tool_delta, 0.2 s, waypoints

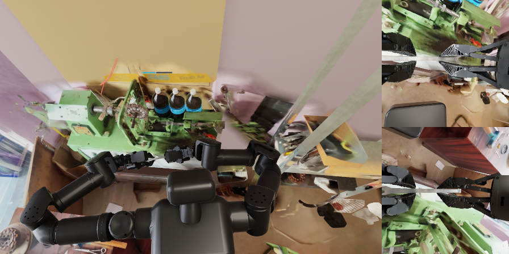R -158 1167 461, -66 73 18, -18 -39 90, 11. L -235 1169 448, 50 79 35, 19 29 -94, 10. Camera 1449, -2 87 48, 100 2 0

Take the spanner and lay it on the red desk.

R500500500500500500526 L501500500500500500490
